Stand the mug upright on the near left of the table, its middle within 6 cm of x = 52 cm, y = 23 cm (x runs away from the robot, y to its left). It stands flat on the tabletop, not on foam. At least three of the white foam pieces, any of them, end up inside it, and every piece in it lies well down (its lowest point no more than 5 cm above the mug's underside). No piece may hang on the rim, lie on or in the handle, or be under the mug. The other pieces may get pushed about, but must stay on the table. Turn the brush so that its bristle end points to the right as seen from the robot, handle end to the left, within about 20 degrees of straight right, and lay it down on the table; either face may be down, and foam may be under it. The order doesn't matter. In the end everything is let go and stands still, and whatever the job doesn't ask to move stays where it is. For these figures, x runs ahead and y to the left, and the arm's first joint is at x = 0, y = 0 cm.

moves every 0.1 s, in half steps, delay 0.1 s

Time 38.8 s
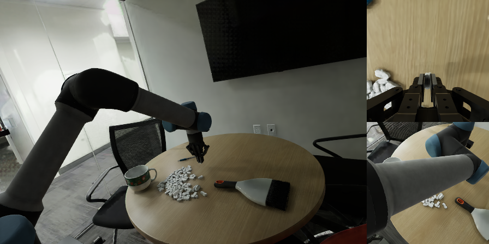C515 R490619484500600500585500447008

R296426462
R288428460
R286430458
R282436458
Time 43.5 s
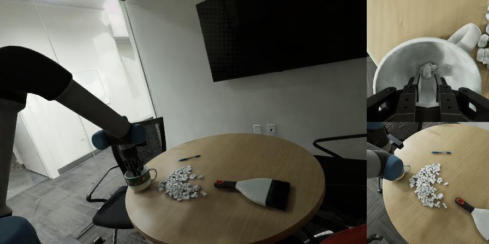C515 R415616470500600499585499447019

R589402490502510500511
R641434481502516500511
R679462475502520500511
R704492472502522500500
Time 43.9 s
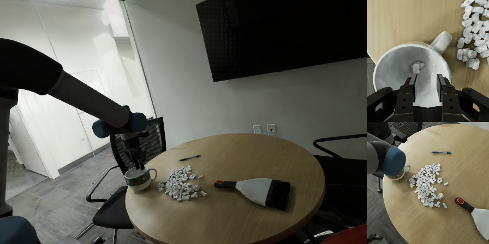C515 R426605468500600499582499443030

R718514468502522500500
R722534467502522500500
R724546467502520500500
R722554467502520498500
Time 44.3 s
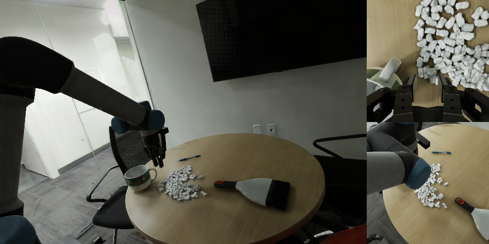C515 R452607465499600499576500435030

R720558466502520498500
R696554469502518498500
R674548472502518500500
R631536480500514500500
